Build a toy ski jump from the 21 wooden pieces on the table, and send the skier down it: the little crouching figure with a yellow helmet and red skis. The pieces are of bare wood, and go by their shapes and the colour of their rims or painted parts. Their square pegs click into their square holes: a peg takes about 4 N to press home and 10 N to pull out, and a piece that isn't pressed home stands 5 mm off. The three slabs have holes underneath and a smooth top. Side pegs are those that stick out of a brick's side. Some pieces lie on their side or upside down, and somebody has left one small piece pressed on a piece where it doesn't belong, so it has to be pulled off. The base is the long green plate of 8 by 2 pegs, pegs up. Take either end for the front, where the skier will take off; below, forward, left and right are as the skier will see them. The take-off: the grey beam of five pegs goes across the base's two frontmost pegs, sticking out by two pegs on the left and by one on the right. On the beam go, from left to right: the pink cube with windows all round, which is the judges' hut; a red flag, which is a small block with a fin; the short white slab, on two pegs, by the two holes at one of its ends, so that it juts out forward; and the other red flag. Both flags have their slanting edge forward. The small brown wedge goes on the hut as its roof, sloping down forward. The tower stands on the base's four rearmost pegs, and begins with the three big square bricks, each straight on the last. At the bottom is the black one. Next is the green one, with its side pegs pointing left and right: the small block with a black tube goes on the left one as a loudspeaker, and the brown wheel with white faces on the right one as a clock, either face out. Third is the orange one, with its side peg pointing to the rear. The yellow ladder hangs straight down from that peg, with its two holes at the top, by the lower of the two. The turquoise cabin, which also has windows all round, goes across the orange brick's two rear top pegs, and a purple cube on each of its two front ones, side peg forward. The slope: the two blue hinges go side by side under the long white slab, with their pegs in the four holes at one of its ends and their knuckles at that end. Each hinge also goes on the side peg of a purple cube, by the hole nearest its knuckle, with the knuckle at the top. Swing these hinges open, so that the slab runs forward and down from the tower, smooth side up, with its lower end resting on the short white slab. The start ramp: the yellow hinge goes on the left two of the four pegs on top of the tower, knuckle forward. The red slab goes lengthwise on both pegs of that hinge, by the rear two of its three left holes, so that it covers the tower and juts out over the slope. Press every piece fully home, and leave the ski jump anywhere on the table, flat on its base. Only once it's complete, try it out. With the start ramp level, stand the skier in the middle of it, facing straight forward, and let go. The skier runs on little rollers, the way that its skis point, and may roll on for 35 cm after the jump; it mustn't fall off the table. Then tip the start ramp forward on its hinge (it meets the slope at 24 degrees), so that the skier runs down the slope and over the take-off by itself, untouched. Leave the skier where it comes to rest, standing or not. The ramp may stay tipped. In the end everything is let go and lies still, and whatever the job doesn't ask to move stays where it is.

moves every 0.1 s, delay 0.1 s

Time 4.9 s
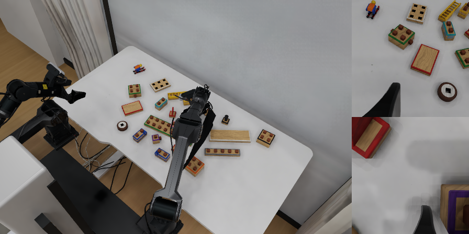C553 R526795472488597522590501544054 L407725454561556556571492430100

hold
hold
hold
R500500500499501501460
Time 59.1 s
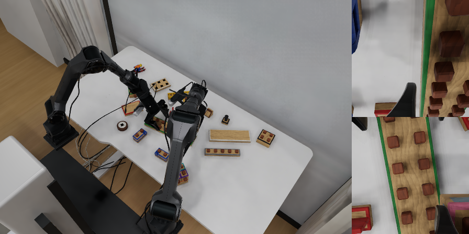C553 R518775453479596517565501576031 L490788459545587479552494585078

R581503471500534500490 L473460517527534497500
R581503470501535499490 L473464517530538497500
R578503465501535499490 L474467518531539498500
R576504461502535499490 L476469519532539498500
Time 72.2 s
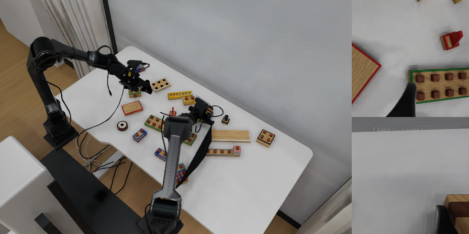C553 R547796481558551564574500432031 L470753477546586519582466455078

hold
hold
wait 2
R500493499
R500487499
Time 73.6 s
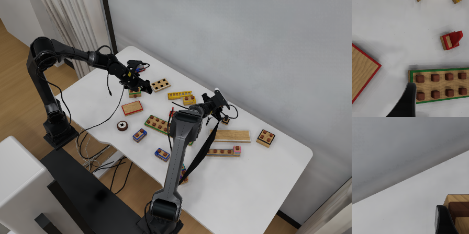C553 R559776476550558565549543424031 L470753477546586519582466455078

R519487478515518539490
R517488475515520539490
R515489472513520538490
R514490470512522539490
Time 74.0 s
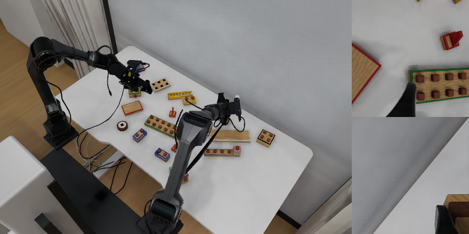C553 R566772468539566564507568427031 L470753477546586519582466455078

R512490467510523539490
R510491465508524539490
R508492461506525538490
R506493458504525537490
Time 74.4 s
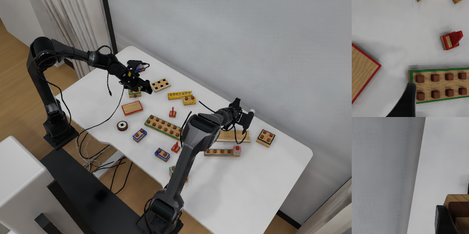C553 R572770457528573562458568440031 L470753477546586519582466455078

R503494456503527537490
R501495455502527537490
R499498453500528536490
R497501452499529536490
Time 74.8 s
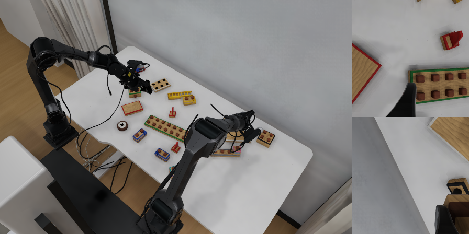C553 R575768443517580557418544463031 L470753477546586519582466455078

R495508454498528534490
R492513456497527532490
R491523466497520524490
R491529475498514518490
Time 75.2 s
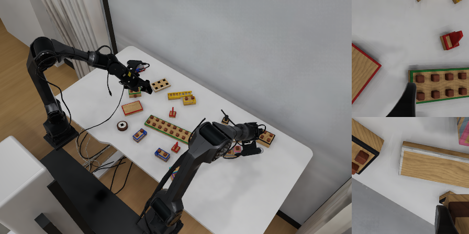C553 R576771428507586551401512493031 L470753477546586519582466455078

R492527487499507510490
R493524495500503507490
R495514499501501503490
R497506500
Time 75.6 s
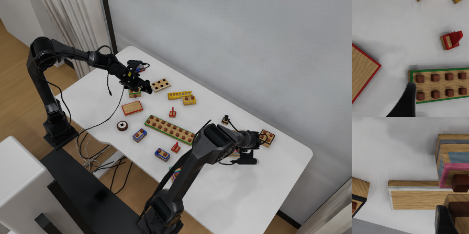C553 R574780423501587549400501502031 L470753477546586519582466455078

R498502500
R498501500
R497501500
R497501500
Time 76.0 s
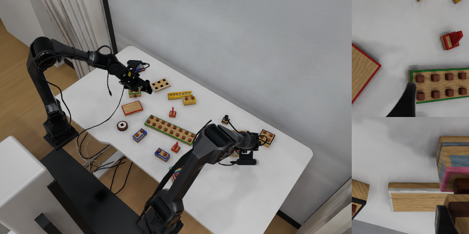C553 R574780423502587550400501502031 L470753477546586519582466455078

R498501499
hold
hold
hold
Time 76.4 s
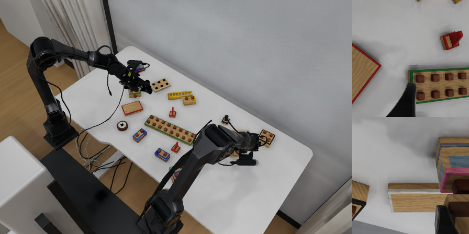C553 R574781423502587550400500503031 L470753477546586519582466455078

hold
R498502500
R496504499
R497505499
R498504499
R500502500
hold
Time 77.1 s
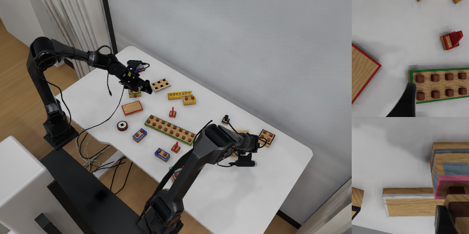C553 R573782422500587550400499502031 L470753477546586519582466455078

R502500501
R502500501
hold
hold
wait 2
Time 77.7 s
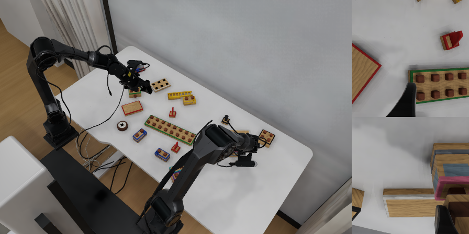C553 R573782422501587550400499502031 L470753477546586519582466455078

hold
R501500501
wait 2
R502499501
R502499501
